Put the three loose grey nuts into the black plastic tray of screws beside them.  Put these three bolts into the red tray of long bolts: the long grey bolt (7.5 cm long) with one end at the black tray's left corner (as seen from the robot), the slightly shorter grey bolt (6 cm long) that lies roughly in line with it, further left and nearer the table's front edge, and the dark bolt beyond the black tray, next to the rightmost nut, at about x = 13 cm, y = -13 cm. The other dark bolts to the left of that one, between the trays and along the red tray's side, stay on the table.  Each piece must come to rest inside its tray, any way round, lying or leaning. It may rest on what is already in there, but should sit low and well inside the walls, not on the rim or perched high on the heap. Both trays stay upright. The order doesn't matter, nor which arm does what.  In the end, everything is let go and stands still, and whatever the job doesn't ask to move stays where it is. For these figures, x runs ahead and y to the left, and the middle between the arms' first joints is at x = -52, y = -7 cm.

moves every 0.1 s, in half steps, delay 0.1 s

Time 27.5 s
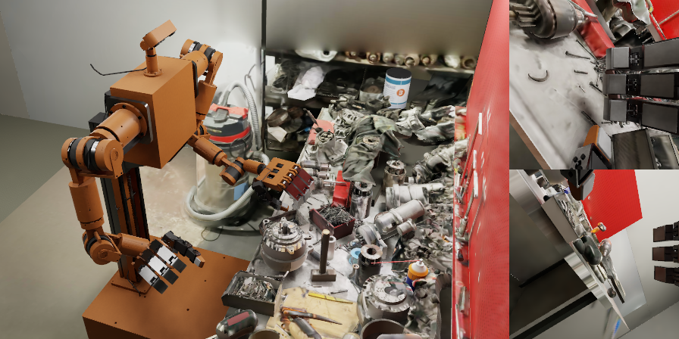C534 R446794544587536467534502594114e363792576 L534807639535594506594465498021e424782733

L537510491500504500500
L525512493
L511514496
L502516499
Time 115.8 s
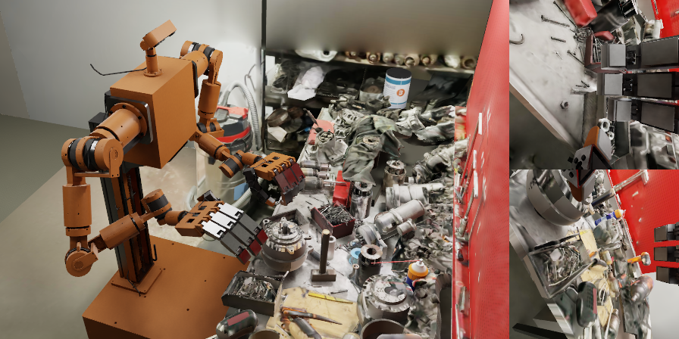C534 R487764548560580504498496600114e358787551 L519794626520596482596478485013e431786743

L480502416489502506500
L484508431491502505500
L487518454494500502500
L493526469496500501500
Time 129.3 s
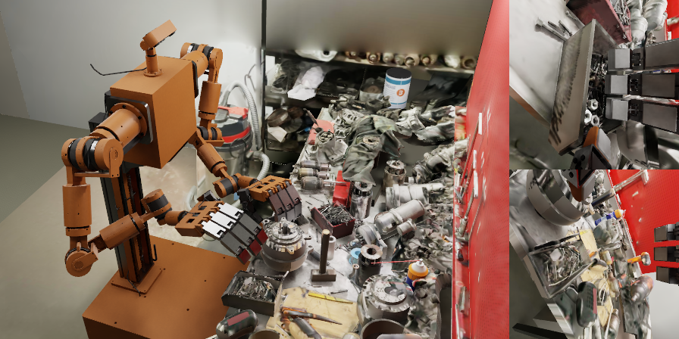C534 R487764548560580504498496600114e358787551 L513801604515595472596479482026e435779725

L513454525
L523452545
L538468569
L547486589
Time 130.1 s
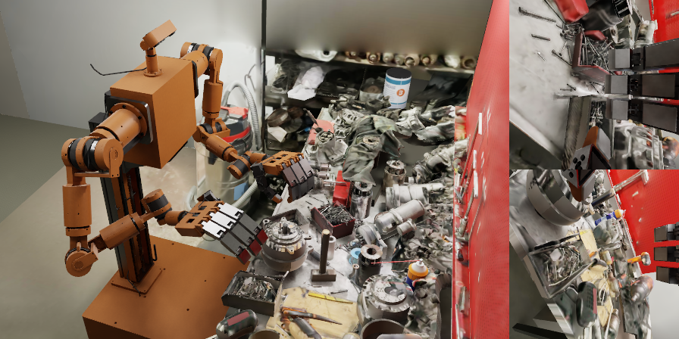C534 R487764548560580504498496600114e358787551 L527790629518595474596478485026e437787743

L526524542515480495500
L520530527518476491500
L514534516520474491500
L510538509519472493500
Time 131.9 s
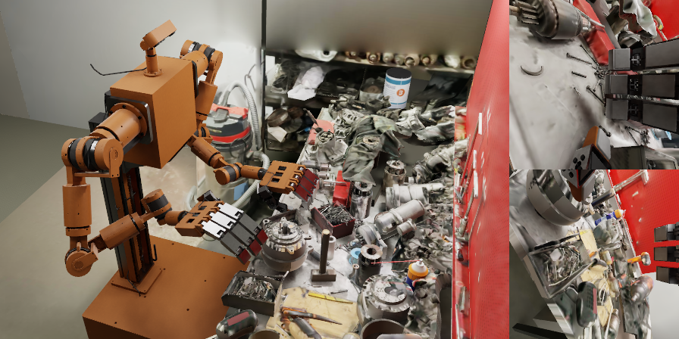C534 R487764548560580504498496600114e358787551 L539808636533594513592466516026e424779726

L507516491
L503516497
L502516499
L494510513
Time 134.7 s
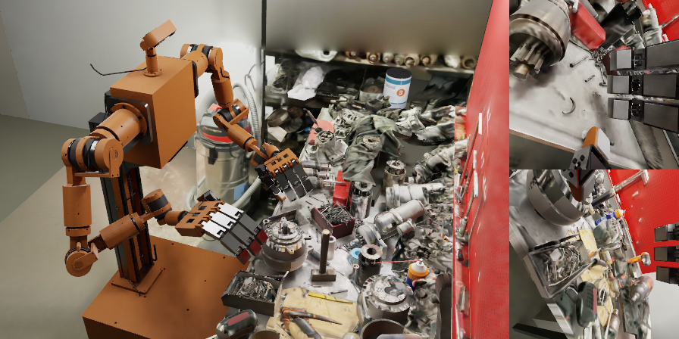C534 R487764548560580504498496600114e358787551 L529809655534593490583465457031e456788775

L478506510500468500506
L480506509498470501500
L480506509499472503506
L485504505501480502507
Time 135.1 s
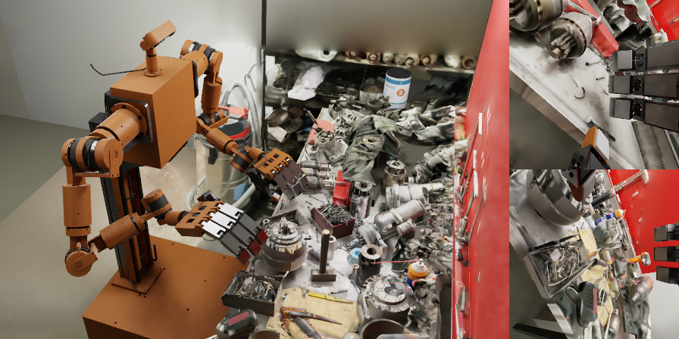C534 R487764548560580504498496600114e358787551 L525810657536593498591465477038e434790767

L488502502499490503500
L496502501
hold
hold
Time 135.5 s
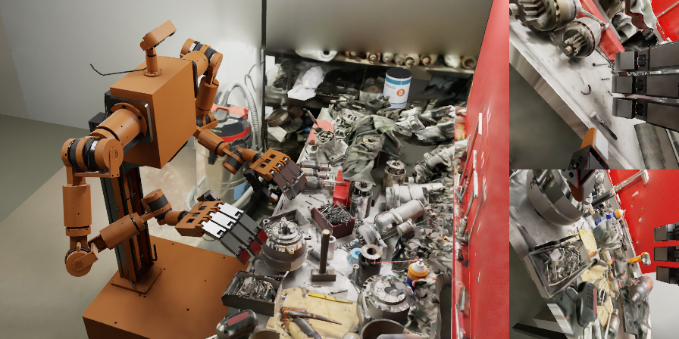C534 R487764548560580504498496600114e358787551 L524810657535594501592465484042e425789763

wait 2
L499508496
L495516493
L495518493500502500500
L497518492
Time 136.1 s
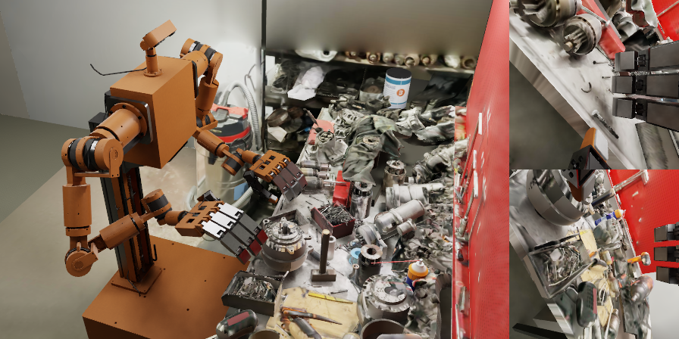C534 R487764548560580504498496600114e358787551 L523812656535594500592465484042e425789762

L499512496
hold
L500502500500502500492
L502500499500502500492
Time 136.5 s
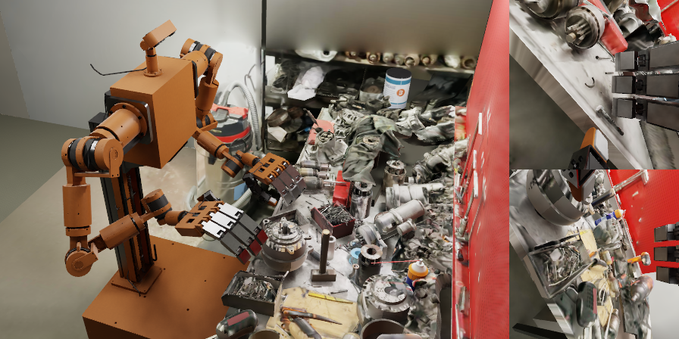C534 R487764548560580504498496600114e358787551 L523814656535594500592465483037e425789761

L502500499500500500495
L500504500500500500494
L500504500500500500496
L500504500500500500494
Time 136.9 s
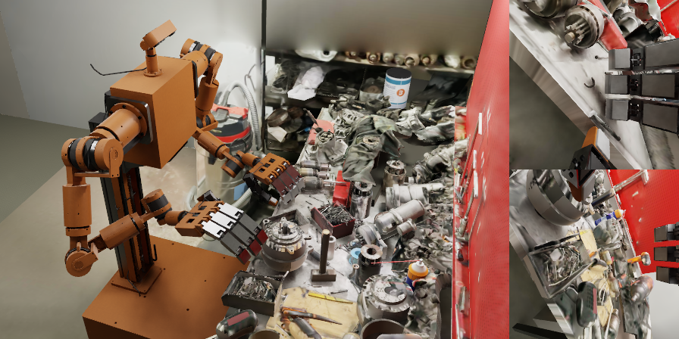C534 R487764548560580504498496600114e358787551 L523814656535593500592465483023e425789761

L500504500500500500495
L500504500500500500494
L500504500500500500496
L500506500
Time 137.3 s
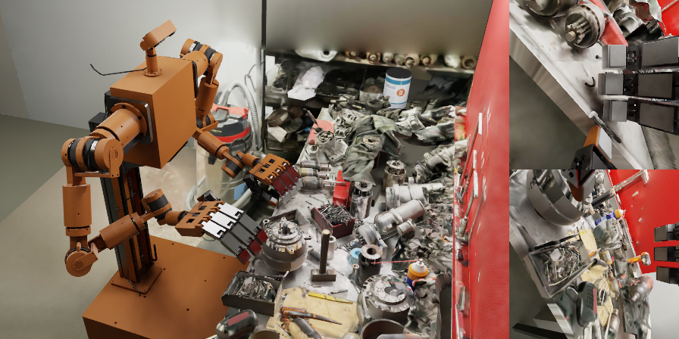C534 R487764548560580504498496600114e358787551 L523815656536593500592465483010e425789760

L500504500500502500506
hold
L503484501
L500468500
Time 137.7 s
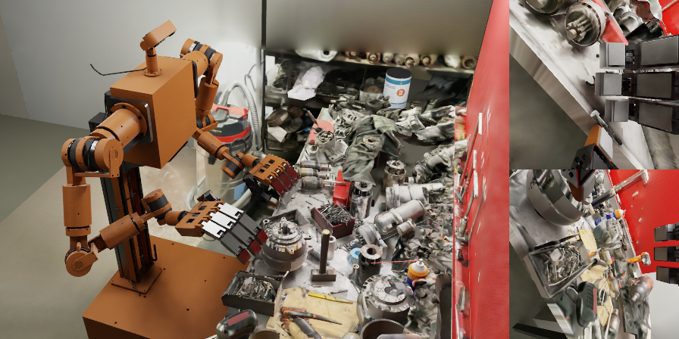C534 R487764548560580504498496600114e358787551 L523815656535594500592465483008e425789761

L500464500
L500464500
L501482502
hold
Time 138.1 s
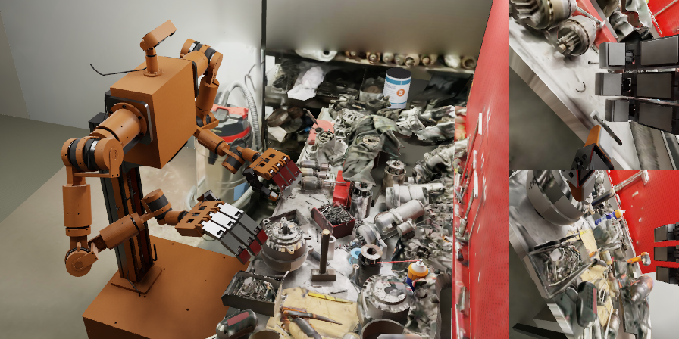C534 R487764548560580504498496600114e358787551 L523807656535594499592465483008e426789763

hold
hold
hold
hold
hold
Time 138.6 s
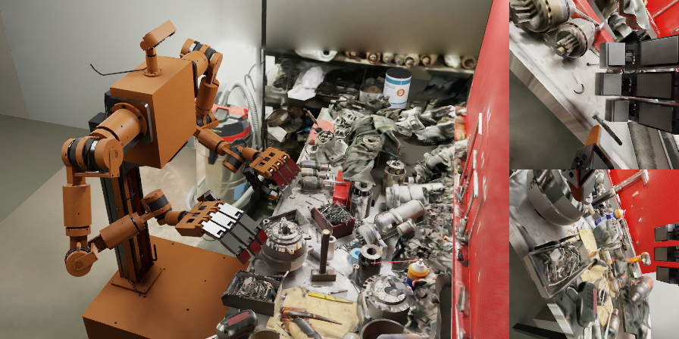C534 R487764548560580504498496600114e358787551 L523807656536593499592465483008e428789764

hold
L508486493506508500500
L516474486510514498500
L535460479514524493500
L544452469519532493500
L557456471518530491500
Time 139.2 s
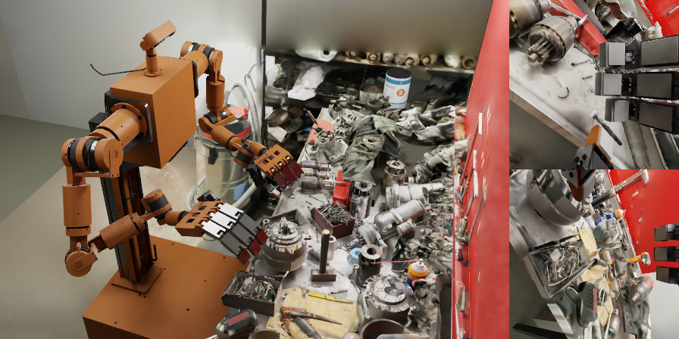C534 R487764548560580504498496600114e358787551 L526802651535594501588467466008e447789771

L562460471517528489500
L562468471516526490500
L566472472514524491500
L567480469511522494500
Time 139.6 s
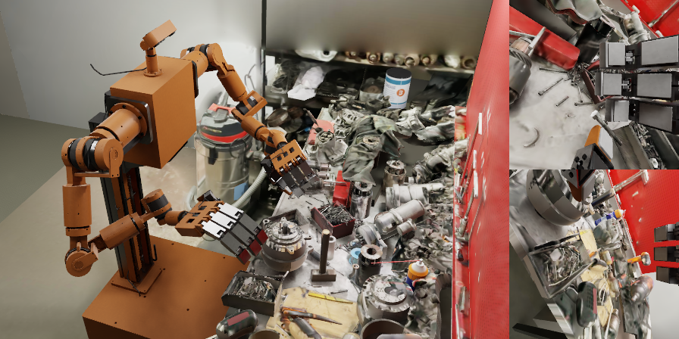C534 R487764548560580504498496600114e358787551 L538795645541591505577468445009e482779774

L569488468511522494500
L579496465511522496500
L590502461511522496500
L582504462509520497500
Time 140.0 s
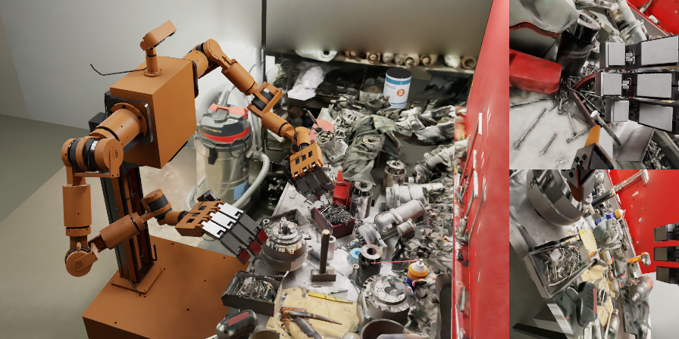C534 R487764548560580504498496600114e358787551 L555796638545589507566472430009e500765762

L568508465508518497500
L536516476504510499500
L509522488
L501528497
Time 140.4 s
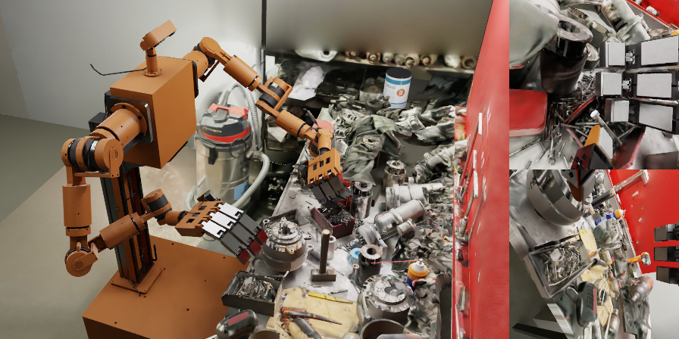C534 R487764548560580504498496600114e358787551 L567798633548588506558474423009e508751742

L497524499
L497512499
hold
hold
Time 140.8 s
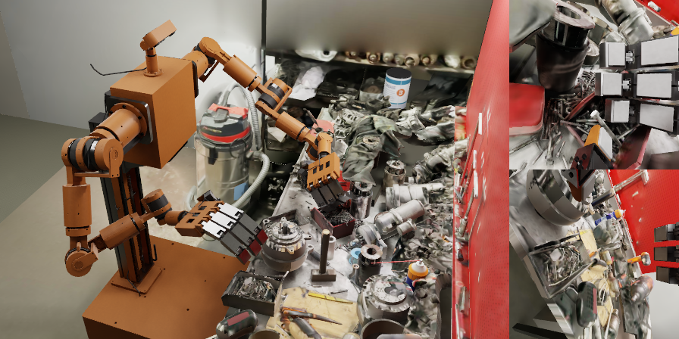C534 R487764548560580504498496600114e358787551 L567801633548588505558473423009e507750738

hold
L500498500502500499507
L500496500502500499507
L500496500
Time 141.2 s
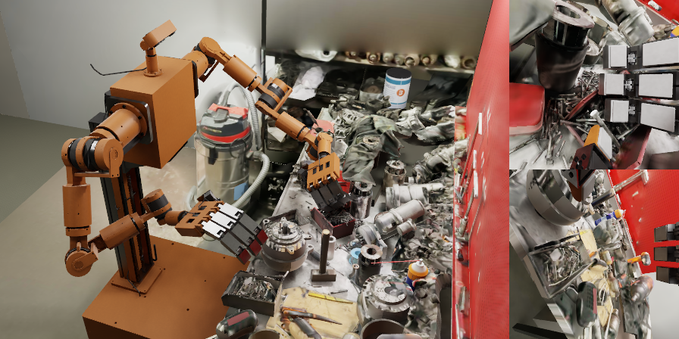C534 R487764548560580504498496600114e358787551 L567802632548588506558474423014e507750739

L500492500500500500505
L501490502500500500507
L500490500
L498480505
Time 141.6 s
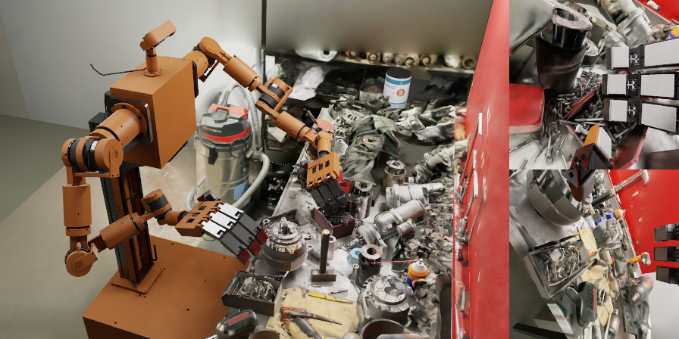C534 R487764548560580504498496600114e358787551 L566800632547588506558475422020e508751741

L495470510
L485460523498498501505
L473452536496496501505
L455452557492492501507
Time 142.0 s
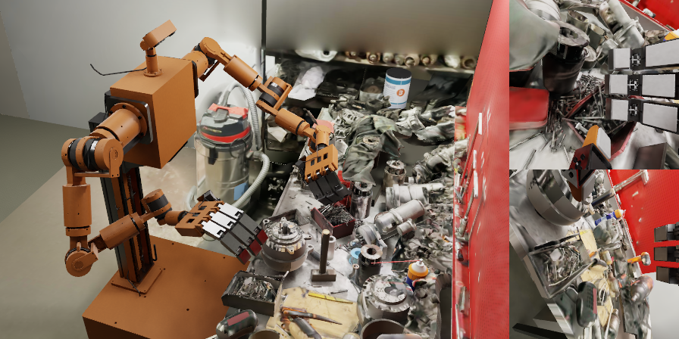C534 R487764548560580504498496600114e358787551 L563792636547588506559474423025e508755751

L441452572488488502508
L436456576486486503507
L438458576488486502508
L441464577489488504508
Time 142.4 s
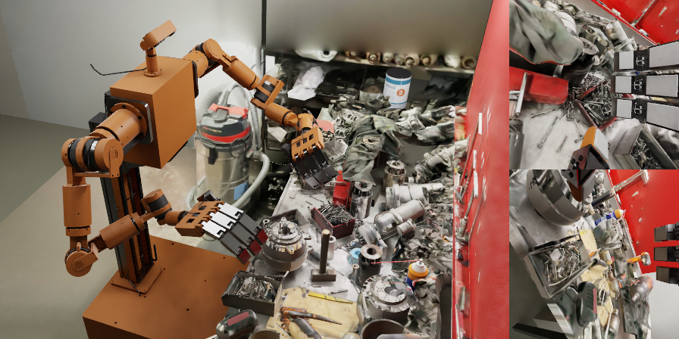C534 R487764548560580504498496600114e358787551 L551781650545589501565468431038e501764776

L447468581489488504510e438526593
L455472587491488503511e434520588
L463480590491488503512
L471486596491490503514
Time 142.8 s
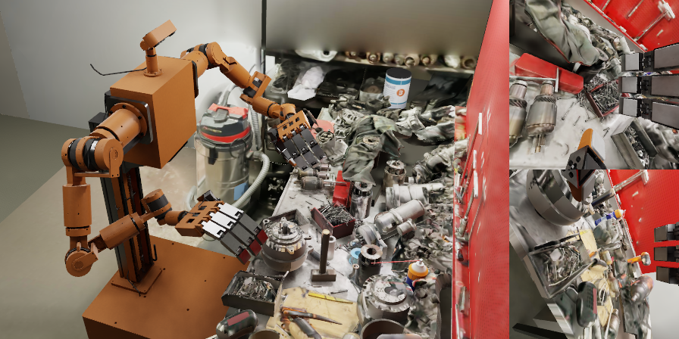C534 R487764548560580504498496600114e358787551 L540773667542591497572465440057e488768796

L474492599492492503514
L481496583494494502510
L484500568495496504508
L489500546e452514515
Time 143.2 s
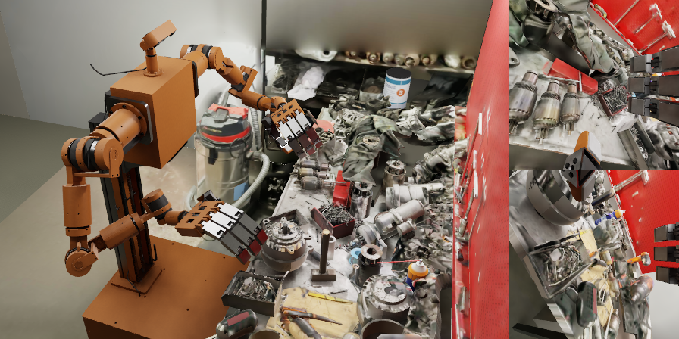C534 R487764548560580504498496600114e358787551 L536771686541591495576462447077e475769811

L493502528499498503500e463522498
L500502511
hold
hold
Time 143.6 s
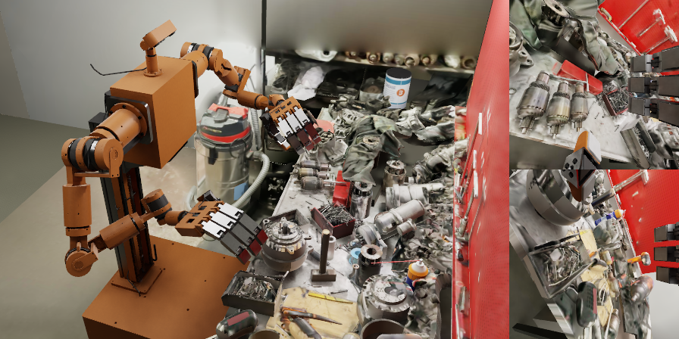C534 R487764548560580504498496600114e358787551 L535771692540591494577463448077e469771813

hold
hold
hold
hold
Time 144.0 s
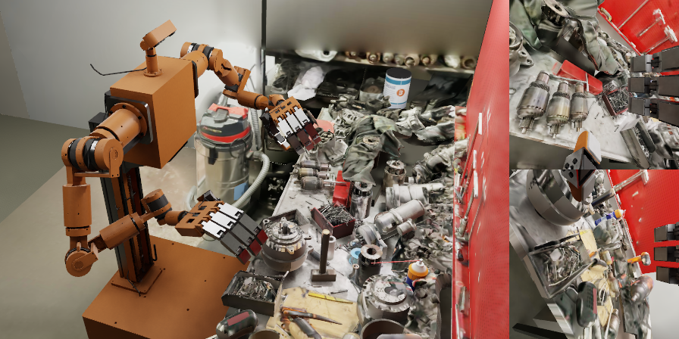C534 R487764548560580504498496600114e358787551 L535771692540591494577463448077e469771813

hold
hold
hold
hold
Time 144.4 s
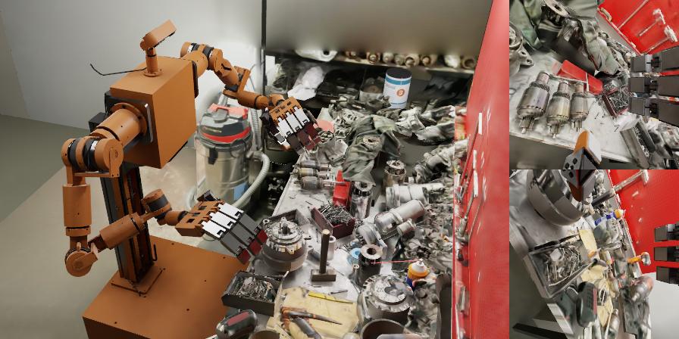C534 R487764548560580504498496600114e358787551 L535771692540591494577463448077e469771813

hold
hold
hold
hold
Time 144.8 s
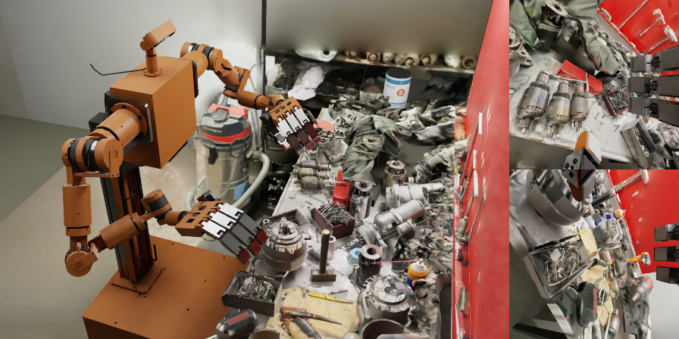C534 R487764548560580504498496600114e358787551 L535771692540591494577463448077e469771813

done
